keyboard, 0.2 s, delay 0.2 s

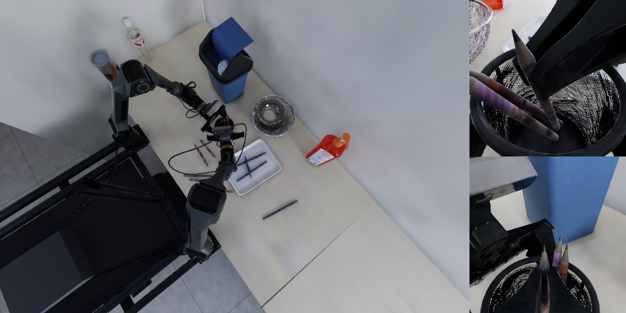R -47 798 369, -9 29 95, 100 0 9, 7. L -56 844 372, 72 41 -56, -61 0 -79, 86. Camera 911, 0 97 26, 100 0 0

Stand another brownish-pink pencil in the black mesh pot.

R> z19 L> x16
